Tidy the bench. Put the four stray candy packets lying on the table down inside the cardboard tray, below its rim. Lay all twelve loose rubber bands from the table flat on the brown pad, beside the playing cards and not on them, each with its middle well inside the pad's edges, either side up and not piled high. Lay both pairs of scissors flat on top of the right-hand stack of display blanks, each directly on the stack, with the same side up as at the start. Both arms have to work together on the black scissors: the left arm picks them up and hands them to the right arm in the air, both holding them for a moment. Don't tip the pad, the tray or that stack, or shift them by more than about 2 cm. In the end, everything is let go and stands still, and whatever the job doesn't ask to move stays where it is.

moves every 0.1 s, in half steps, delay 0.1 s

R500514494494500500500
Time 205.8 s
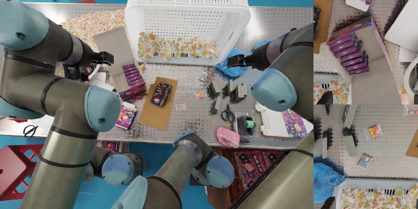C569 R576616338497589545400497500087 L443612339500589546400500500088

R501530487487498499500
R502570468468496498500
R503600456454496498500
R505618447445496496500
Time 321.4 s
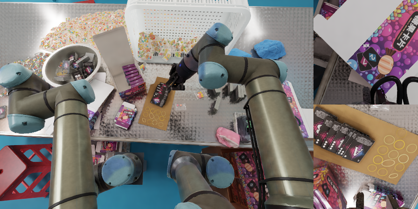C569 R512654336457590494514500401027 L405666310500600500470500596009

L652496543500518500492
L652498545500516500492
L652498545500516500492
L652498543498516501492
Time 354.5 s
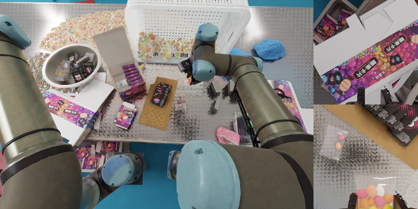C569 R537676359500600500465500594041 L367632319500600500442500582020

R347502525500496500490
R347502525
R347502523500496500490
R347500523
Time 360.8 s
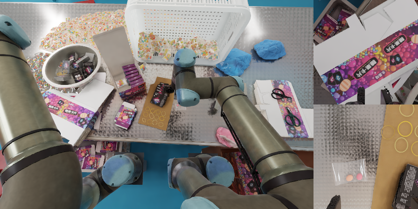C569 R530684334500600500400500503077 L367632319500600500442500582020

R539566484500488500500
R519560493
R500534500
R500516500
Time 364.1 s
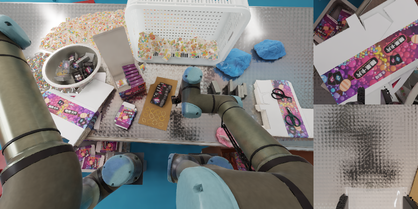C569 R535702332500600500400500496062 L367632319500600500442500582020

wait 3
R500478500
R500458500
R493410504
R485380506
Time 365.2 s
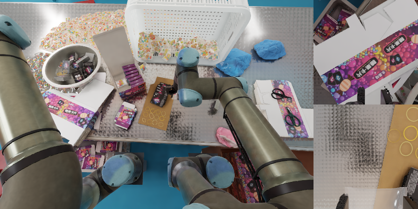C569 R521679338500600500401500513062 L367632319500600500442500582020

R347502563500554500490
R349502564500552500490
R347500563500552500490
R347502563500552500490
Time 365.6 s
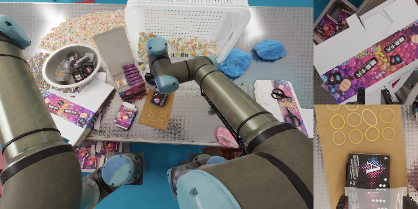C569 R493679350500600500411500545062 L367632319500600500442500582020

R346502561500554500490
R347502563500554500490
R347502563498554501490
R347502563498552501490
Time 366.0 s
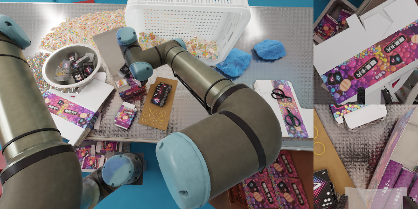C569 R465679362500600500431500572062 L367632319500600500442500582020

R356502558498550501490
R365502554500548500490
R406506537500532500490
R442510521500520500490
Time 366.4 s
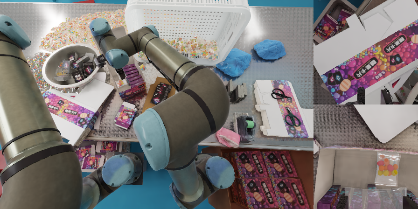C569 R440679372500600500455500589062 L367632319500600500442500582020

R481508507499506498490
R490504503
hold
hold
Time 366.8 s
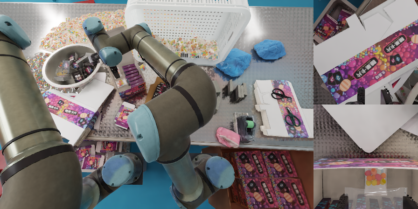C569 R438680373500600500457500590062 L367632319500600500442500582020

hold
R499518498
R499534498
R499556498
R499564498
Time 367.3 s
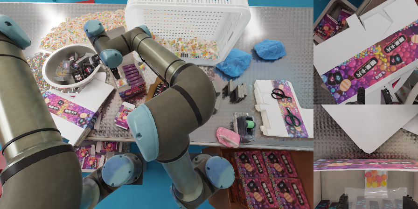C569 R438685373500600500457500590062 L367632319500600500442500582020

R501570498
R502570499
R502566499
R500562500
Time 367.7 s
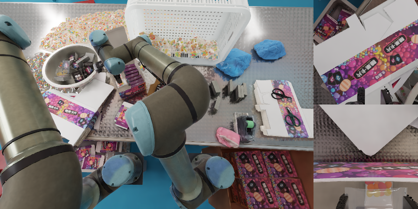C569 R438699373500600500457500590062 L367632319500600500442500582020

R502550499
R502542499
R502522499500500500514
R502510499500500500512
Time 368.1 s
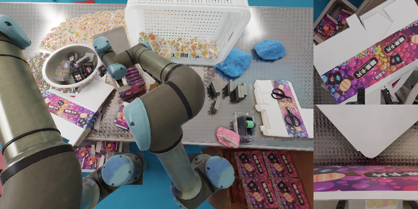C569 R438705373500600500457500590065 L367632319500600500442500582020

R502502499500500500512
hold
hold
hold
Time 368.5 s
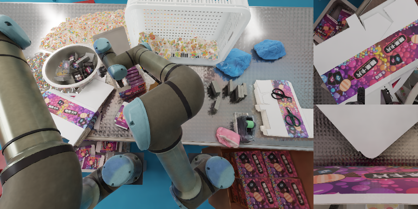C569 R438705373500600500457500590073 L367632319500600500442500582020

hold
R500482500
R500464500
R498418501
R498386501
R507366504
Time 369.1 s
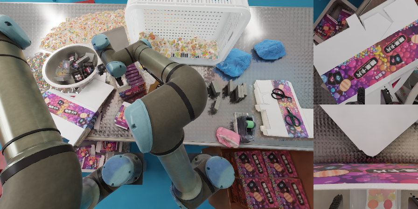C569 R438694373501600500457500590073 L367632319500600500442500582020

R517370508
R555408527503496505485
R585446542507492511485
R619486552508490514486
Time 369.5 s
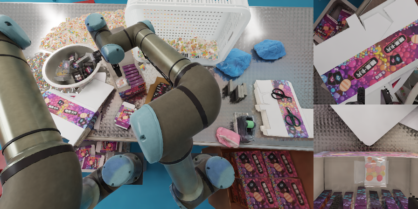C569 R449676378497600502455496589058 L367632319500600500442500582020

R624496555508490514500
R631504557507490513500
R629504557509490512500
R621514561510490514500
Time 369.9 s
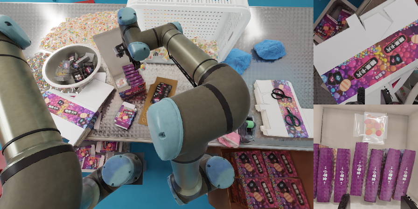C569 R473677388488599507450488586058 L367632319500600500442500582020

R614522563510488514500
R570558571507490513500
R529584573506492509500
R485610570504494509500
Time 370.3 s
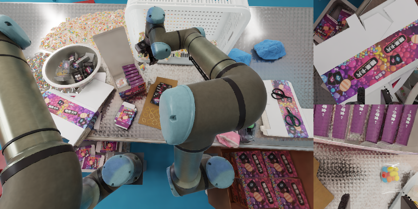C569 R484686399481598510446481582058 L367632319500600500442500582020

R474610567506494507500
R471586549503496505500
R480560534503496503500
R489524515
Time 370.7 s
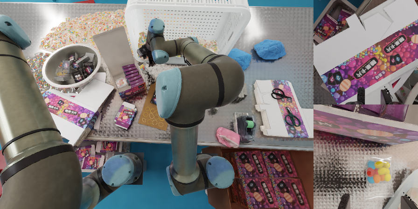C569 R481702409477597512445477580058 L367632319500600500442500582020

R493512506
hold
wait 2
R499506496500488500500
R497512490502476499500
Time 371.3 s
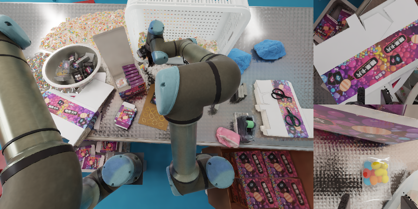C569 R480703410477596512443476579058 L367632319500600500442500582020

R500520484504456499500
R501524481505448497500
R496528486504440493523
R490530494504440491523
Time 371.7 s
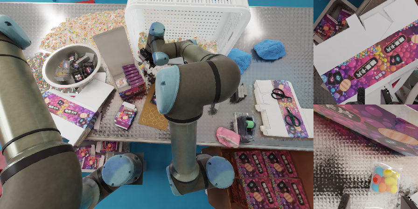C569 R479708407476597507419476553065 L367632319500600500442500582020

R484526502501452487522
R485522506500464485510
R483518506495482481500
R483518505493490479500
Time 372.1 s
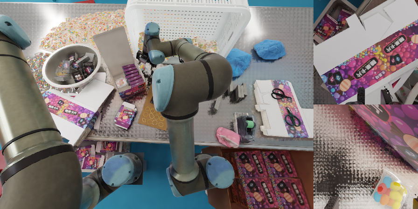C569 R476712408485599501408485535081 L367632319500600500442500582020

R483514505491498480500
R486514504491498482500
R492512502495498487500
R494514500495498489500
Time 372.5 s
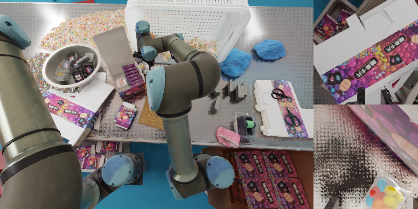C569 R474714408494600497406496534081 L367632319500600500442500582020

R498510499498500494500
R498504501
hold
hold
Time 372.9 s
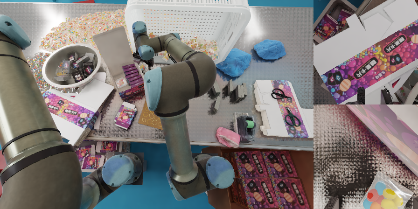C569 R474715408497600496406498534081 L367632319500600500442500582020

hold
R500498500500500500490
R500496500500500500490
R500496500500500500481
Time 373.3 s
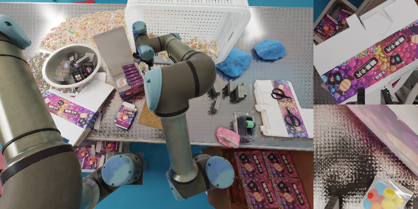C569 R474715408497600496406499534071 L367632319500600500442500582020

R500494500500500500491
R500496500500500500483
R500496500500500500491
R500496500500500500481
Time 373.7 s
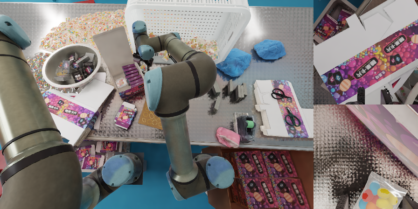C569 R474714408497600496406499534054 L367632319500600500442500582020

R500496500500500500489
R500498500500500500478
R501500502500500500488
R501500502500500500489
